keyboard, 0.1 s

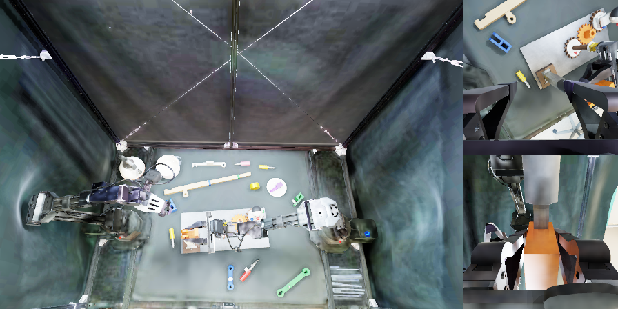R -153 1036 171, -99 -5 -10, 10 0 -100, 28. L -247 985 257, 36 93 5, 88 -33 -34, 60. Camera 1256, 2 90 45, 100 -2 0

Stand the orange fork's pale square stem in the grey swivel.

R> f5 x28
